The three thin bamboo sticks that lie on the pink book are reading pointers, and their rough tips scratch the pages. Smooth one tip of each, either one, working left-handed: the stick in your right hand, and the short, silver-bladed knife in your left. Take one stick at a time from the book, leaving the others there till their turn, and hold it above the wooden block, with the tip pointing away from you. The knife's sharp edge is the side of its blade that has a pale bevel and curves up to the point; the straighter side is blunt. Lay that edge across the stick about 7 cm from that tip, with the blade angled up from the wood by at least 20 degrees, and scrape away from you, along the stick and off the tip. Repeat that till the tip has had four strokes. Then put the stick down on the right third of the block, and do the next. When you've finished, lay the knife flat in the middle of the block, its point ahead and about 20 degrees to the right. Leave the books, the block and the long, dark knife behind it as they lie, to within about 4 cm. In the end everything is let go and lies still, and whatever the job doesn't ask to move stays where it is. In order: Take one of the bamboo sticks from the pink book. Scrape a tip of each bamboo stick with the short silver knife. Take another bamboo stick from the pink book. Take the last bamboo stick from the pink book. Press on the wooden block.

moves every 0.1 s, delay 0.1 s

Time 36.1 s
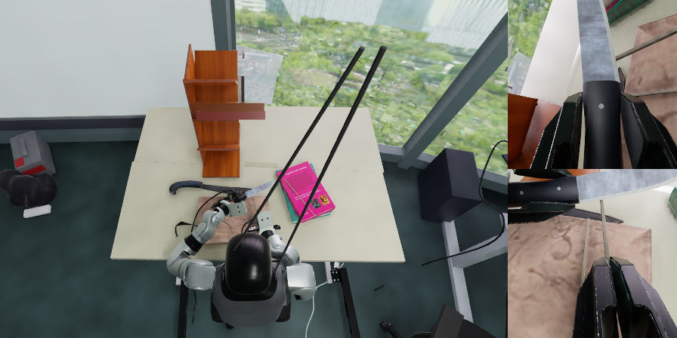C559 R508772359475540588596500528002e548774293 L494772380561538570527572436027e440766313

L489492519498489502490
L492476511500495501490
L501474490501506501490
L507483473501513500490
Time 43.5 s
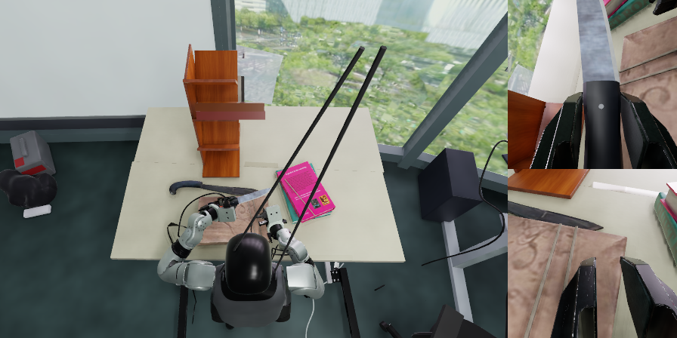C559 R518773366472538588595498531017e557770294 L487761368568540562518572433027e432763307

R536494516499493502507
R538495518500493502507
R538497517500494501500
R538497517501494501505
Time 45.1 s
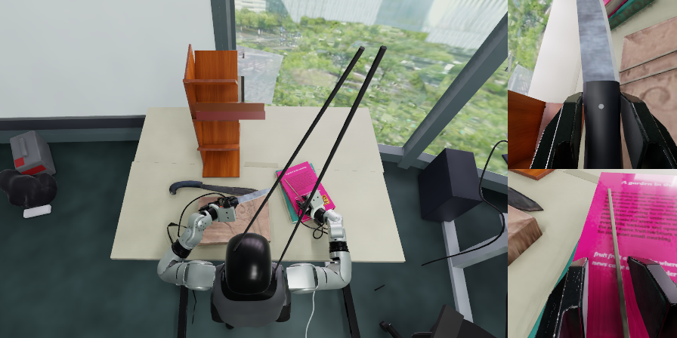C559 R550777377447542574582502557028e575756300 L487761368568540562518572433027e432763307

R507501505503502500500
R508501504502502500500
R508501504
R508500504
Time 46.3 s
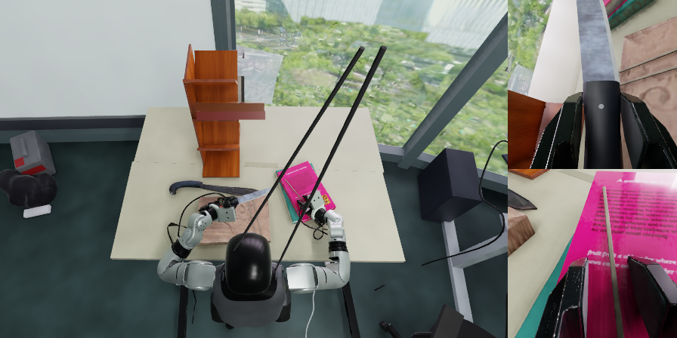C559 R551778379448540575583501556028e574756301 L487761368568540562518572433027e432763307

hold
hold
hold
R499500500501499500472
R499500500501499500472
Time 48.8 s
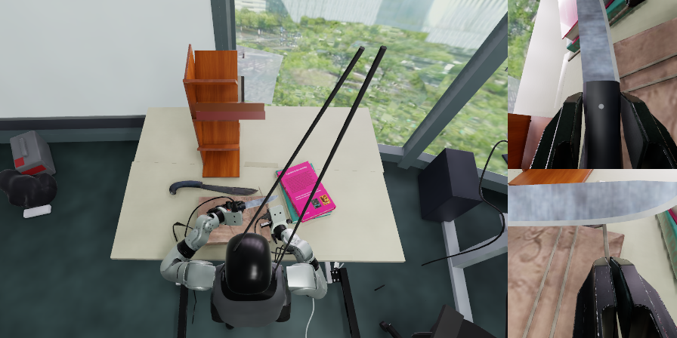C559 R517772363469540586594501533002e558770294 L495767366571543556511571431027e435765308

R482498492501502499498 L507502500
R484498492 L506501500
R486498493500501500498e494502503 L505501500500501500490
R487498494e498500502 L504501501
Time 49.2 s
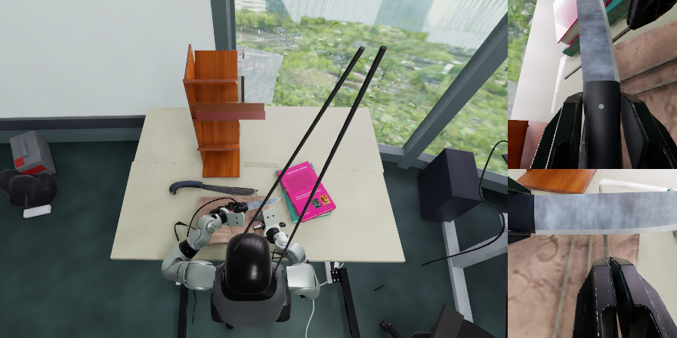C559 R512772361473541587596500529002e553772294 L497768365571544555509571431027e435765309

R486498494501500502498 L504500501
R485499494 L505500500
R487499495500500502498 L505499500501501500490
R491499496 L504499500
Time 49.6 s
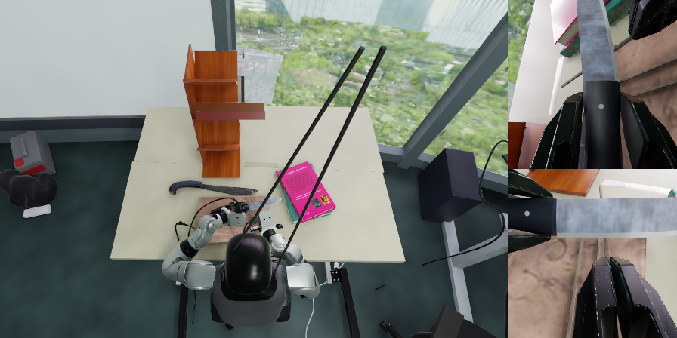C559 R509771360474540588596500528002e552772294 L498769365571545554509571430027e436765309

R493499497 L503499500
R495499498 L502498501
R494498498 L502498501
R495498498 L502498501
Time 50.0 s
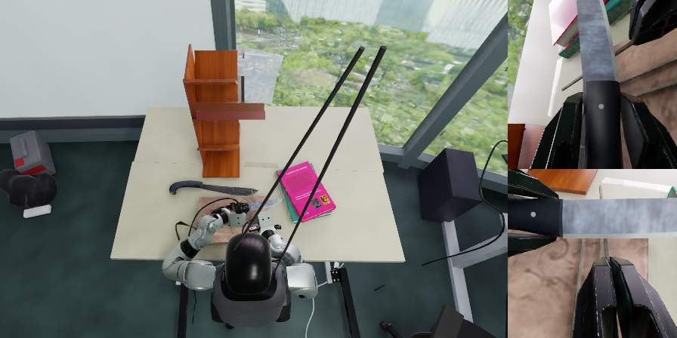C559 R509772360475541588596500527002e551773294 L498769365571545554508571430027e436765309

R495498499 L502498501
R496498499 L501498501
R497498500
hold
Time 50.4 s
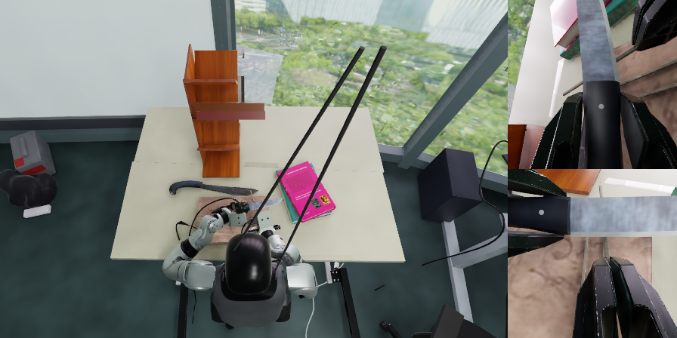C559 R508772359474541588596500528002e550773295 L498769365572544554508571430027e436765310

hold
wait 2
L496507509500498501490
L491515519501496502490
L489514525500492502490
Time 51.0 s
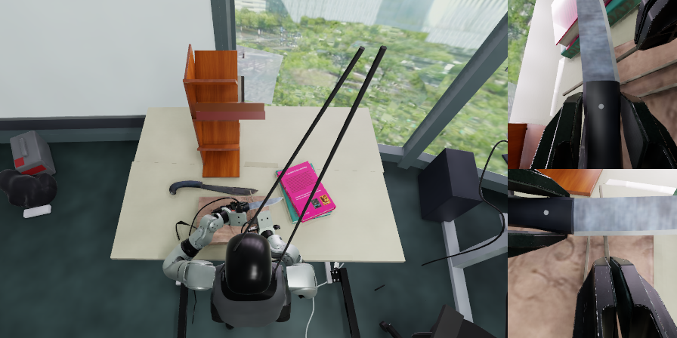C559 R507771359474540588596500528002e550773295 L498770367571544555509572431027e437765310

L489508525500489501490
L488506525498486501490
L486505525498485501490
L486505525498485501490
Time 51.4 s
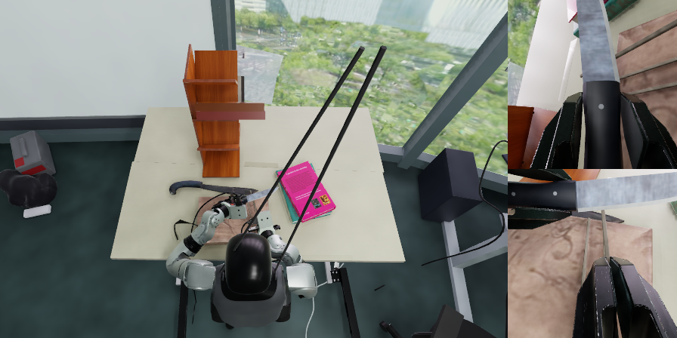C559 R508772359475541588596500528002e550773295 L495771376563543564517573434027e439766313

L486505525498485501490
L487505525498485501490
L487505525499485501490
L490492518499489501490
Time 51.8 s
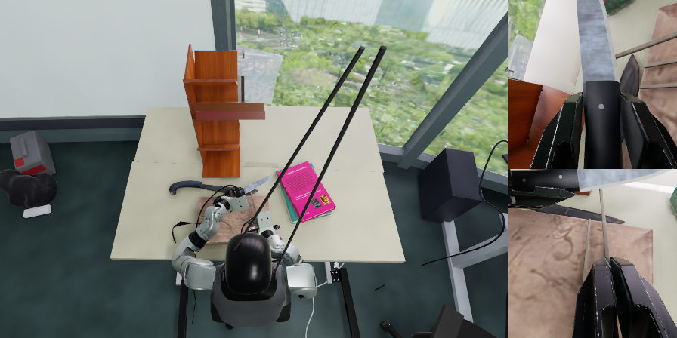C559 R508771359474540588596500528002e550773295 L492772384552544573528572437027e443766317

L493476510500494501490
L502477489500505501490
L507486472500513500490
L507495475500512500490
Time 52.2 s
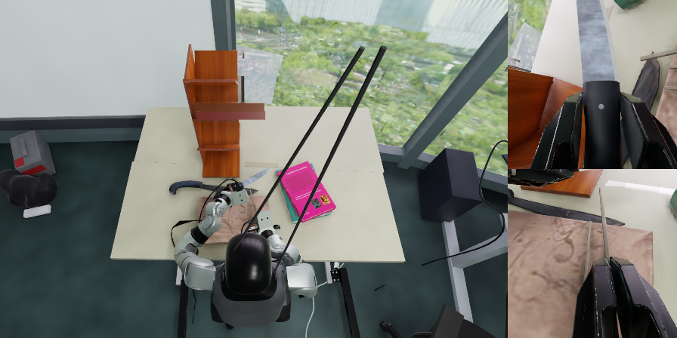C559 R507771359474540588596500528002e550773295 L491767386548545575529572437027e444764320

L512497472500514499490
L513499467500516500490
L511500469500515500490
L512504472501515500490
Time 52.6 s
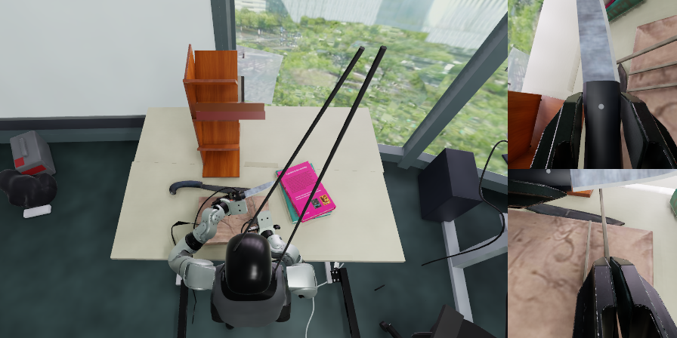C559 R507771359474540588596500528002e550773295 L494767375560546566519572433027e440765315

L512510474500516499490
L507516485500511500490
L502516499501505499490
L494513514500495500490
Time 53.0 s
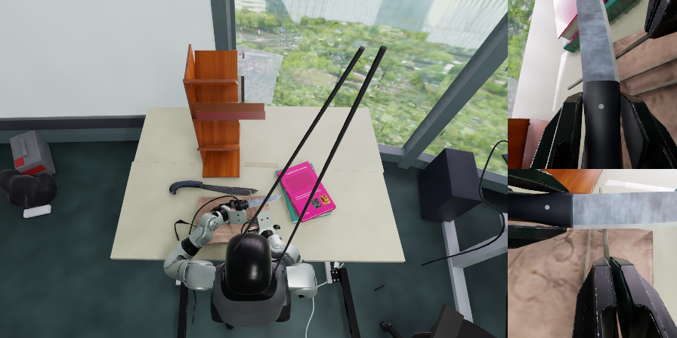C559 R507771359474540588596500528002e550773295 L497770369569545557509572432027e437766311

L492509519499490500490
L488506524498486501490
R500498500 L487506526498485501490
R500498500 L486505526498485501490
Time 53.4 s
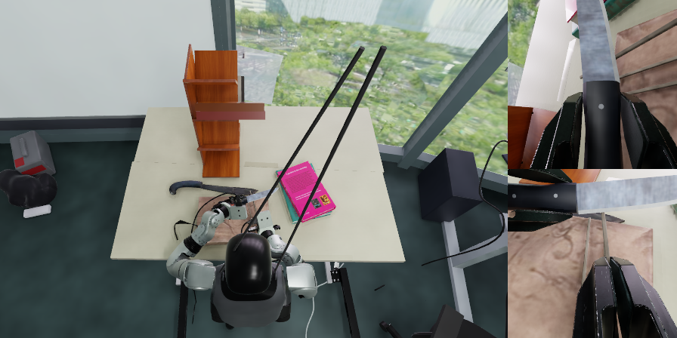C559 R508772359474541588596500528002e550773295 L495771375563544564517573434027e439766312

L487505526498485501490
L487505526499484501490
L487505525499484501490
L489492517499490501490
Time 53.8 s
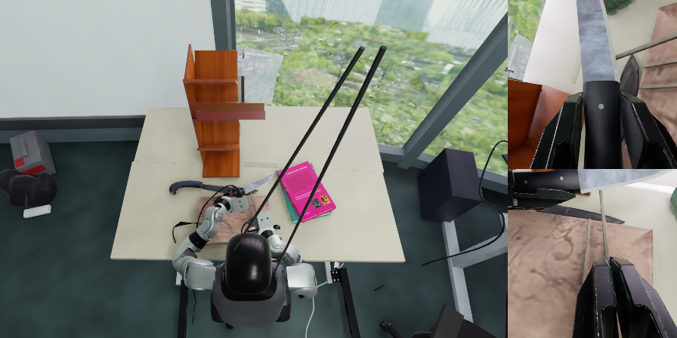C559 R508771359474540588596500528002e550773295 L492772384551544574528572437027e443767317

L492476510499495501490
L501476490500505500490
L507485473500512500490
L508495474500512500490
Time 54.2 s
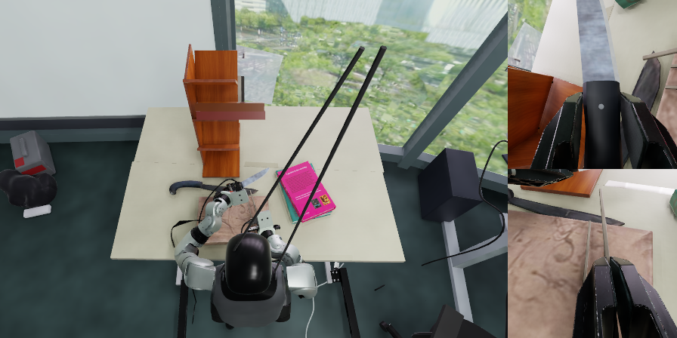C559 R508771359474540588596500528002e550773295 L491767386548545575529572437027e444765320

L512496471500514500490
L513499467500516499490
L511500469500515500490
L512504472501516500490
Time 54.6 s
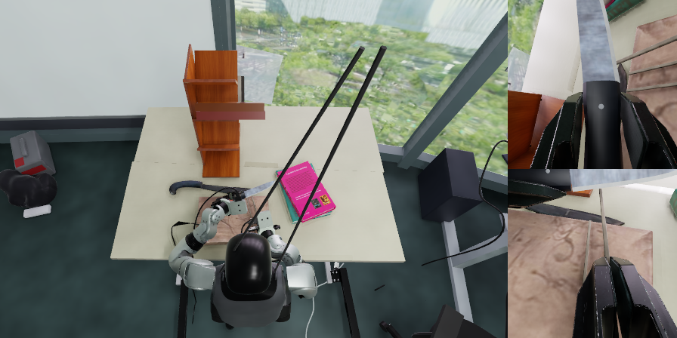C559 R508771359474540588596500528002e550773295 L494767375560546566519572433027e440765315

L512509474501516500490
L507517485500511500490
L502517499500505499490
L495513514500495499490
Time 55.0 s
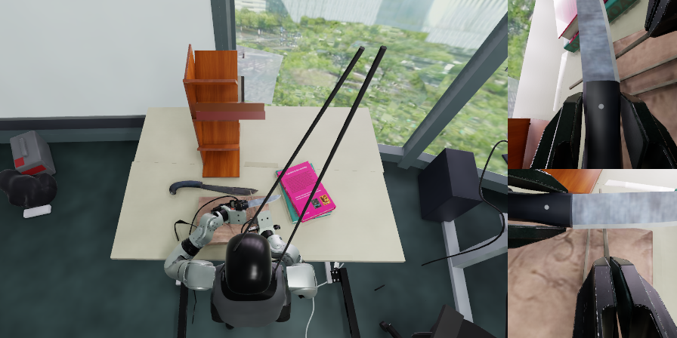C559 R508771359474540588596500528002e550773295 L497770369569545557509573432027e438766310

L492509519499490499490
L489507523498486500490
R500498500 L486506526498485501490
R500498500 L487505526498485501490
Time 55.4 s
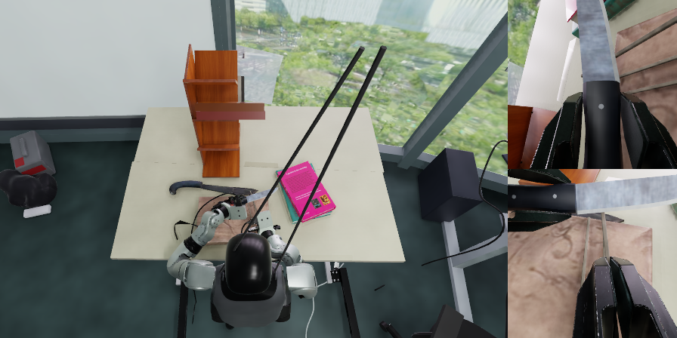C559 R508772359475541588596500528002e550773295 L495772375563543564517573434027e440767312

R499498500 L487505526498485501490
R499498500 L488505526498485501490
L487506525498485501490
L490492517499489501490
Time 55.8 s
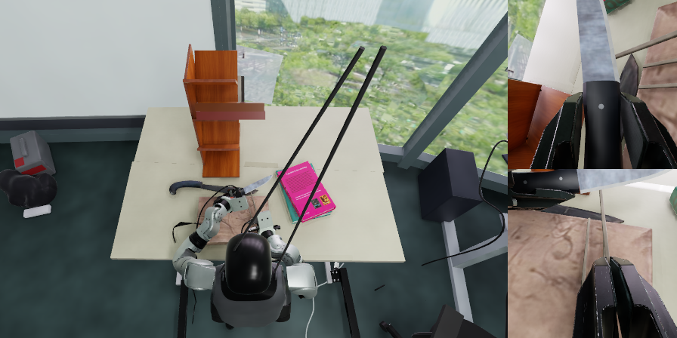C559 R508771359474540588596500528002e550773294 L492773385552544573528572437027e444767316

L493476510500495501490
L502475489500505501490
L507484472500513501490
L507494474500512500490
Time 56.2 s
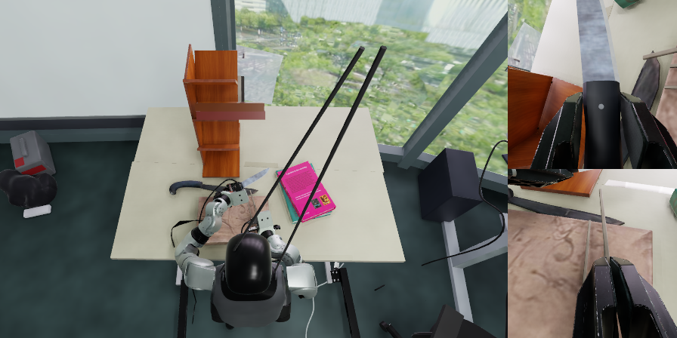C559 R508771359474540588596500528002e550773295 L491767386549545575529572437027e445765320

L511497472500514499490
L514499467500516499490
L512500469500515500490
L512503472501515500490
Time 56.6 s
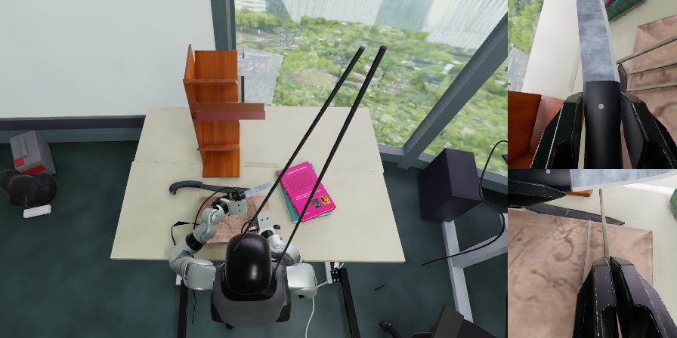C559 R508771359474540588596500528002e550773295 L494767376560545566519572433027e440766315

L512510474500516500490
L507517485500511500490
L502517499501505499490
L494514514500495500490
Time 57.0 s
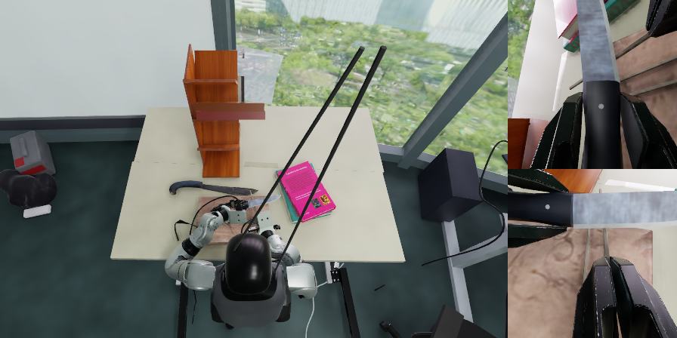C559 R508771359474540588596500528002e550773295 L497770369569545557509573432027e438766310

L492509519499490500490
L489507523498486501490
R500498501 L487507525498485501490
L487507526498485501490
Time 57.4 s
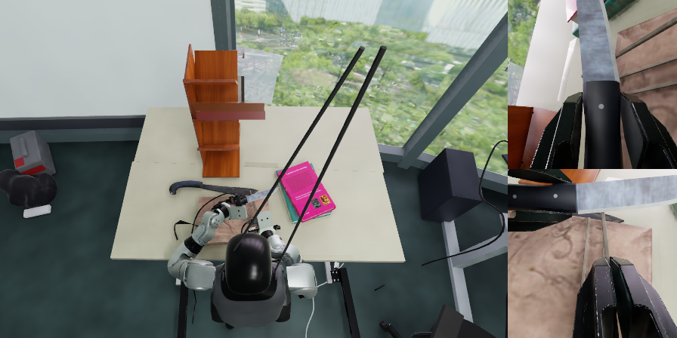C559 R508772359475541588596499528002e550773295 L495772376563543564517573434027e440767312

L486507526498485501490
L486507525498485501490
L486507525498485501490
L490492517498489501490
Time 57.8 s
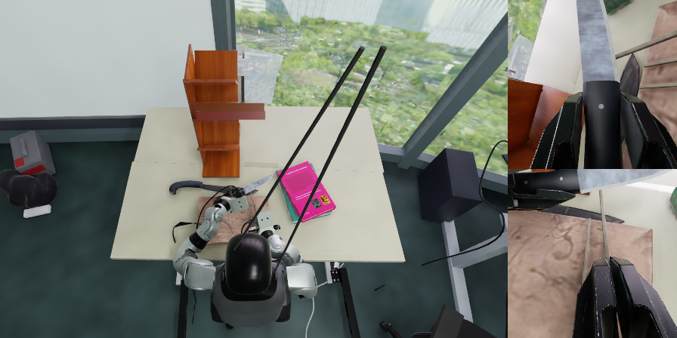C559 R508771359474540588596500528002e550773295 L492773385552544574528573437027e444767316

L493475510499495501490
R500502499 L495471489500504501490
R500502499 L493477475500509500490
L495483469499511499490
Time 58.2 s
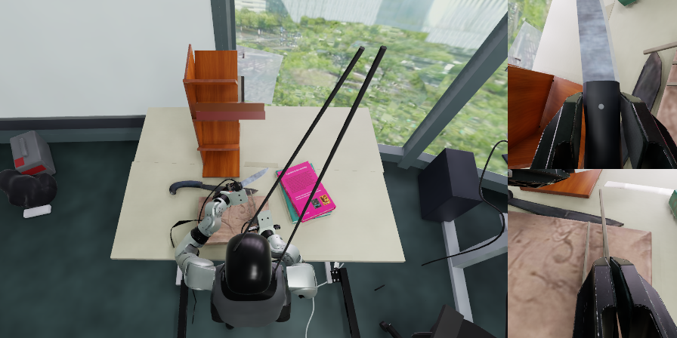C559 R508771360474540588596500528002e550773295 L489767386548545575529573438027e444765320

R500502499 L499487478500508499490
L499491481500507499490
L498495482500507500490
L497496482500507500490
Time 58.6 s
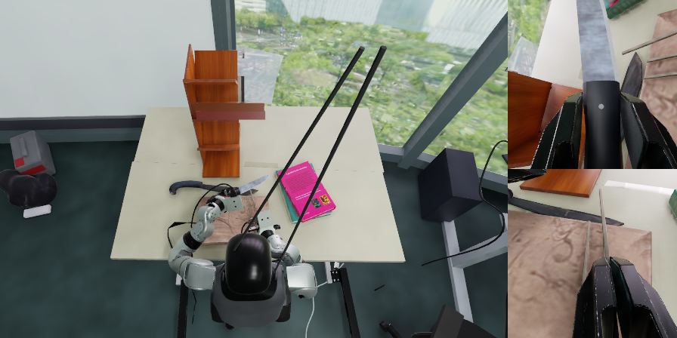C559 R508771359474540588596500528002e550773295 L488763378555545570524572435027e440765316

L499495485500506500490
L499496487500505500490
L498497489500505500490
L498499489500504500490
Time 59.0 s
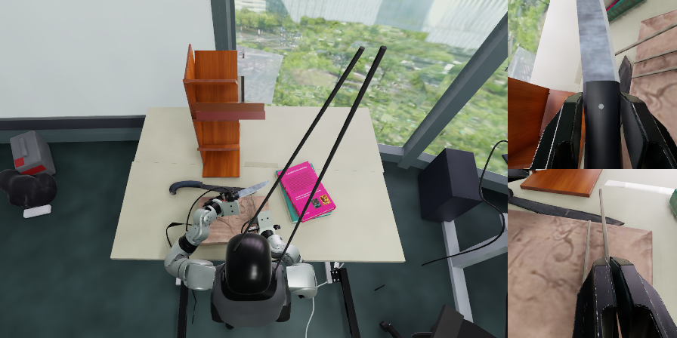C559 R508771359474540588596500528002e550773295 L487761374559545567520572434027e437764313

L498499490500504500490
L499499490499504501490
L499499492499503501490
L499500495
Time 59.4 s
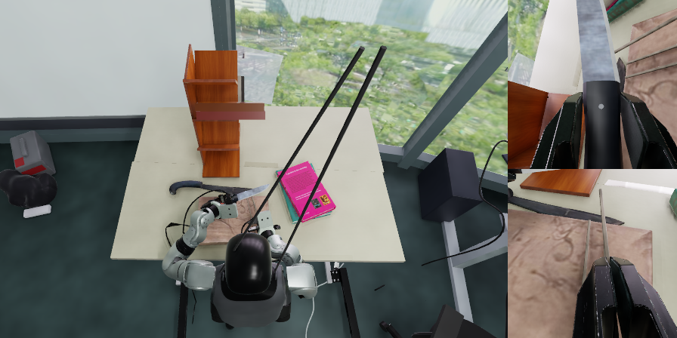C559 R508771359474540588596500528002e550773295 L487760371562544565518573433027e436764310

L499501497
L499502498
L499502498
L498502498
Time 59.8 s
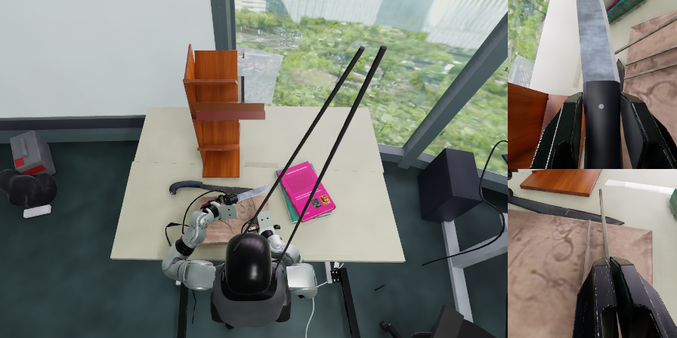C559 R508771359474540588596500528002e550773295 L487760370563544564517573433027e435764310

L499502499
hold
hold
hold
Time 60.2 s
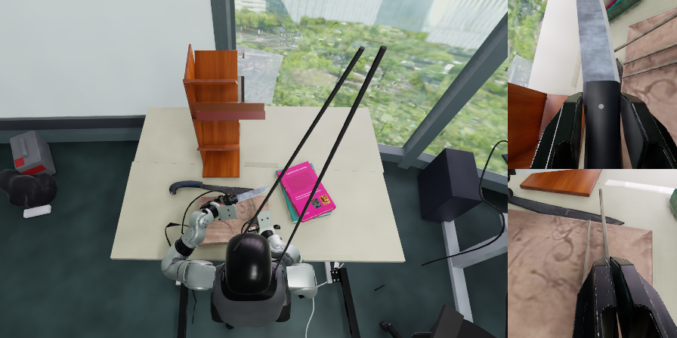C559 R508771359474540588596500528002e550773295 L487760370563545564517572433027e434763310

Le490489500
Le480477500
Le476468502
L503499499e481470502
hold
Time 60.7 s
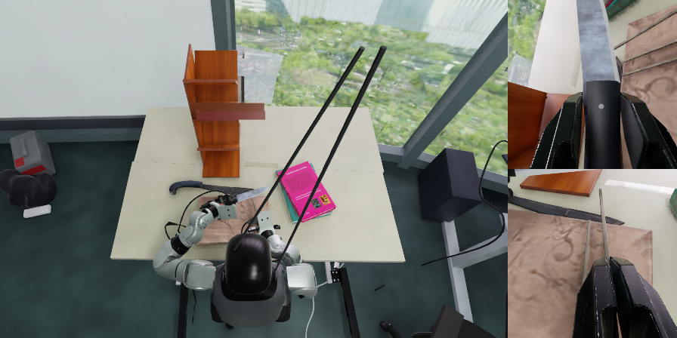C559 R508771359474540588596500528002e550773295 L487761370563545563516572433027e430758310

hold
L497499501
L497499502
L498499501
